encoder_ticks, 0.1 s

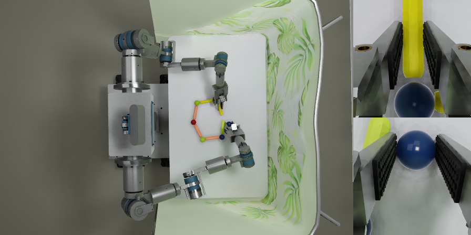R joints 157 -100 -107 -30 32 93 -79, 529 -19 25, -4 34 -94, 99 14 1, 33. L joints 53 91 91 73 -32 -99 -120, 472 83 25, 11 -53 -84, -95 -32 7, 18. Camera 163 26 1991, 2 0 -100, 100 -2 2
3832,912,828,1702,2409,3103,1151,33,2655,3087,3088,2878,1680,920,682,18

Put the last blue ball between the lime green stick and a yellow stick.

3828,911,827,1694,2407,3107,1157,23,2659,3084,3086,2883,1679,920,682,11
